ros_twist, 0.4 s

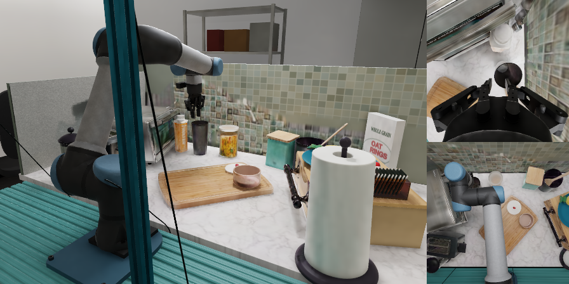R 707 201 220, 8 0 -100, 99 -14 7, 34. Camera -510 -578 527, 83 46 -30, 49 -87 0

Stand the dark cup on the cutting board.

twist: {linear: {x: -0.015, y: 0.008, z: -0.041}, angular: {x: 0.00, y: 0.00, z: 0.00}}
gripper: {position: 0.034}
